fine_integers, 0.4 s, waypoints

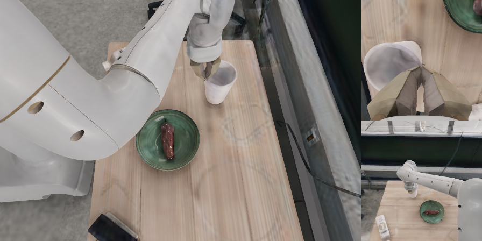R 623 52 137, 12 -1 -99, -99 1 -12, 8. Camera 501 -382 712, 5 45 -89, 100 -9 1
62250,5218,13738,-21561,21688,-1355,798

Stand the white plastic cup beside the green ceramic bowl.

62291,5249,15328,-21515,21640,-1347,0
